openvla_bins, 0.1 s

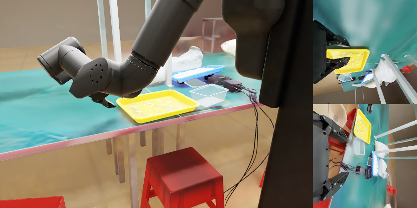R 482 -177 1039, -54 31 78, 76 -22 61, 108. L -168 -17 1004, 40 34 85, 62 -78 2, 44. Camera 448, 0 -92 -38

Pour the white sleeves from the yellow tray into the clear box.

128 128 128 128 128 128 255 129 127 128 128 129 127 104
